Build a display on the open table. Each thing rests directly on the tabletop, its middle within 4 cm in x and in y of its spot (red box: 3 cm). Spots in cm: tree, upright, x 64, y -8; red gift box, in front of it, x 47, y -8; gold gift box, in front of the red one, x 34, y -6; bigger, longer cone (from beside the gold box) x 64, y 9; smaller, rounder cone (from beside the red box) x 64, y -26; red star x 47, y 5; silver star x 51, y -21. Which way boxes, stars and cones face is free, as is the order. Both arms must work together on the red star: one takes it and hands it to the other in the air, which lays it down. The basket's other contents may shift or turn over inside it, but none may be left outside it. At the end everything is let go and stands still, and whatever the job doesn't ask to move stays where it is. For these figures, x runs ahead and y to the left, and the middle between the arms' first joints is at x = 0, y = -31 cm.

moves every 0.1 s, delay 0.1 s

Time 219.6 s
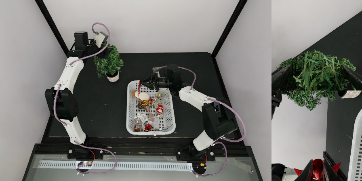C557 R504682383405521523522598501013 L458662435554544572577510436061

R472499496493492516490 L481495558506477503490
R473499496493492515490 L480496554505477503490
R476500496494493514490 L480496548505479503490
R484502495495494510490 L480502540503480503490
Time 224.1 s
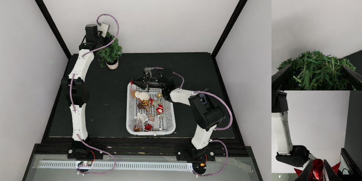C557 R494679383401501514501600499013 L454666463528539588592514464061

R500504501 L497505500
R500504501 L497505500
R499504501 L498505500
R500504501 L498505500
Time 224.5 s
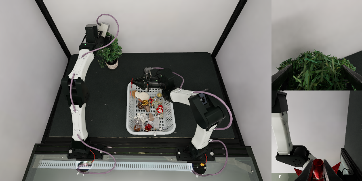C557 R494680383401501514501600499013 L453666463527539588593514465061

R500503501 L498505500
R500503501 L498505500
R500503501 L499505500
R500503501 L499505499
R500503501 L499505499
R500503501 L498505500
R500502501 L498505500
R500501500 L498505500
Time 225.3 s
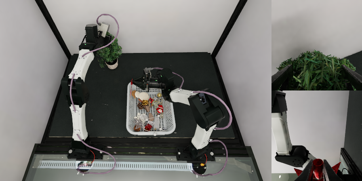C557 R494680383401501514501600498013 L453666464527539588593514465061

L499505499
L499505499
L499505499498500501532
L499505500498500501532
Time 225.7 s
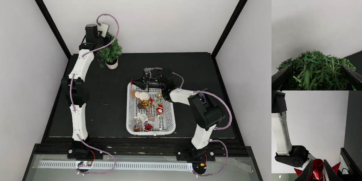C557 R494680383401501514501600498013 L453666464527539588593515465064

L499505499498500501525
L500505499
L500505499
L500505499
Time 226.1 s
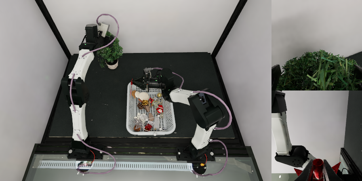C557 R494680383401501514501600498013 L453666464526539588593515466092

L500489494501501500500
L499473489504501500500
L498467476503502498500
L498460463502502496500
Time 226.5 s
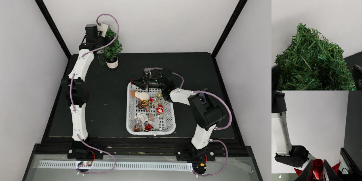C557 R494681383401501514501600498013 L453666463526539588593515466092

L498456455501502494500
L500457449499503492500
L500469446495504489500
L500487445490505488500
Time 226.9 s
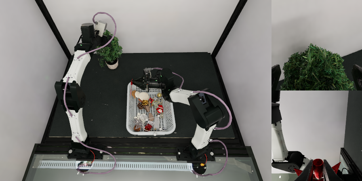C557 R494681383401502514501600498013 L452656453528537589593513466092

L500499444486505488500
L498504444485504488500
L498505443484504488500
L500506441484504486500
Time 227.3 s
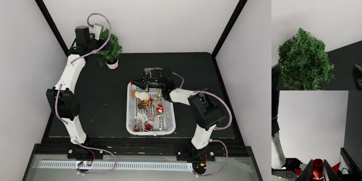C557 R494681383401502514501600498013 L452654439534541585593501462092

L502506441484505485500
L503508447485504486500
L506510451483505483500
L508512454482505481500
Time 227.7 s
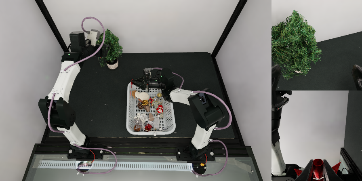C557 R494681383401502514501600498013 L452654425541545579591487460092

L510517453480506478500
L511519452478506477500
L514518451479507476500
L516516451479507475500
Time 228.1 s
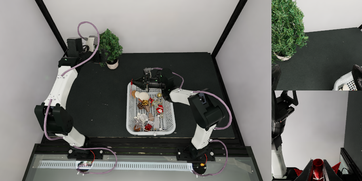C557 R494681383401502514501600498013 L454658415552548571586467460092

L516516451479507475500
L517514452480507475500
L516513453480507475500
L517512454481507475500
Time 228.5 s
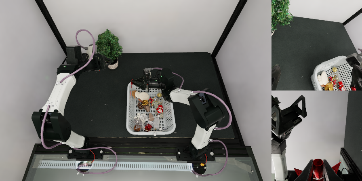C557 R494681383401502514501600498013 L458664403564547560575444465092

L517510456482507475500
L517508456483507475500
L516507457483507475500
L516506457483507474500
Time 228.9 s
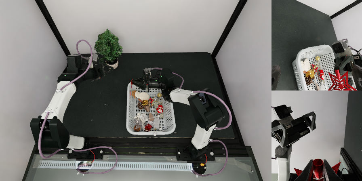C557 R494681383401502514501600498013 L462670391576542550560425473092

L517506459483507474500
L518506460482507474500
L521505464483507476500
L523502468485507478500
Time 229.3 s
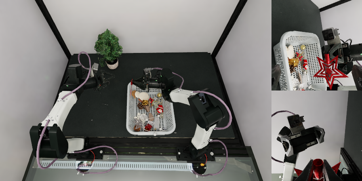C557 R494681383401502514501600497013 L466675381585532542541410485092

L523500472488507481500
L519497479492506486500
L517496484493506489500
L515496487494505491500
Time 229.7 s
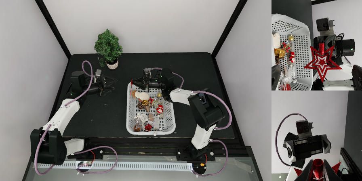C557 R494681383401502514501600497013 L471677375590523538527404493092

L515500486494505492500
L514503485493505493500
L512503486494504494500
L511502487495504494500
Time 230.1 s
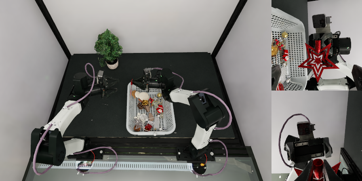C557 R494681383401502514501600497013 L474677374592518535521402496092

L511502487495504495500
L510503488495503495500
L507502490496503496500
L504502492496502498500
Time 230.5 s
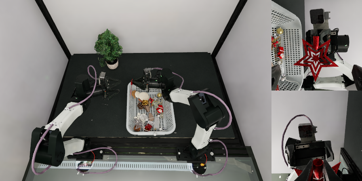C557 R494681383401502514501600497013 L477678372593515533516401498092

L502501494497502499500
L502502494497502499500
L502502494497502499500
L502502494497502500500
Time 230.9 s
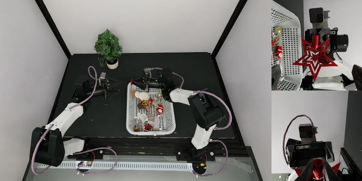C557 R494681383401502514501600497013 L477678372593514533515401498092

L502503493497502500500
L502504493496502500500
L502503493496502500500
L502503493496502500500
L502504493496502500500
L502504493496502500500
L502504493496502500500
L516507497498502498493
L528509500499503496493
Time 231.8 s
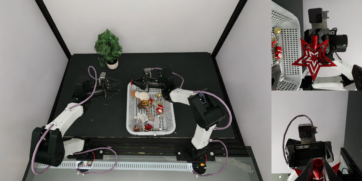C557 R494681383401502514501600497013 L478677372593513533515401498091

L527510502499503496486
L524510508498500498486
L519506511499498499490
L519503511
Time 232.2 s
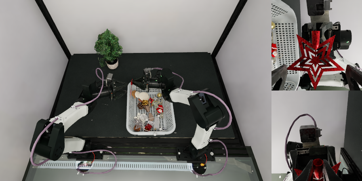C557 R494681383401502514501600497013 L486680371595511528512401498074

L519503510
L512500510
L510495510
L510494509
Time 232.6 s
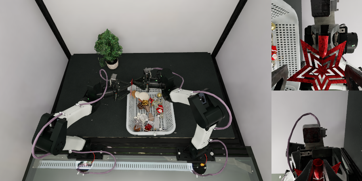C557 R494681383401502514501600497013 L491683373595512529512401499073

L512494508
L511496508
L511497508
L506497507502498500500
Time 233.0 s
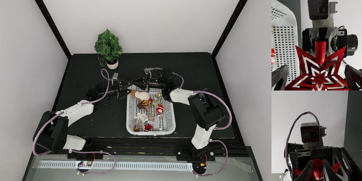C557 R494681383401502513501600497013 L493682374595511530512401498073

L502497506503497499500
L500496504502498499500
L500497503
hold
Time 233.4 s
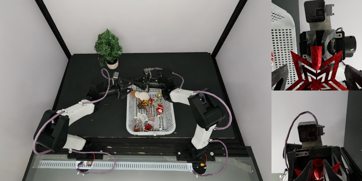C557 R494681383401502513501600497013 L494681375595509531511401496073

hold
L501502501
L501502501
L501502501
L501502501
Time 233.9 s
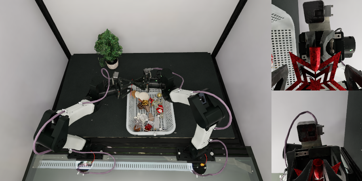C557 R494681383401502513501600497013 L494681375594509532511401496073

L501502501
L501502500
L501502500
L501502500
hold
L501502500500500501495
L501502500500500501495
L501502500500500501492
L500502501500500501492
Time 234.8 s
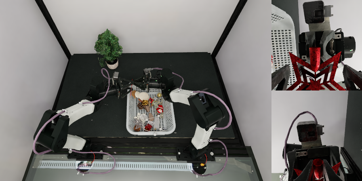C557 R494681383401502513501600497013 L494681375594509532511401496068

L500502500500500501492
L500502500500500501492
L500501500500500501492
L500501500500501501492
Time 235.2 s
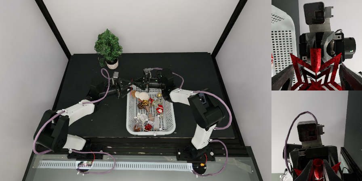C557 R494681383401502513501600497013 L494681375594509533511401496057

L500501499500501500492
L501501499500501500492
L501501499500501501495
L501501499500501501492
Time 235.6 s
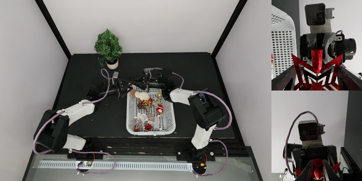C557 R494681383401501513501600497013 L494681376594509533511401497052

L501501499500501501495
L501501499500501501495
L501501499500501501506
hold
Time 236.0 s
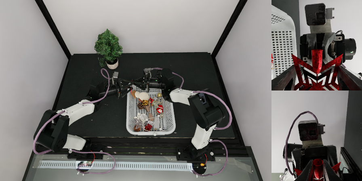C557 R494681383401501513501600497013 L494681376594509533511401497052

hold
hold
R500500501500500500514
R500500501500500500511
R500500501500500500510
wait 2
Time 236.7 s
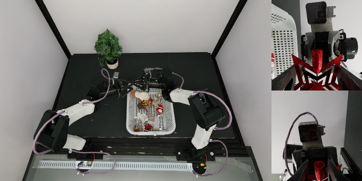C557 R494681383401502514501600497024 L494682375594510533512401496052

hold
R513501497 L485498496
R527501494 L470497493
R531502493 L467496491
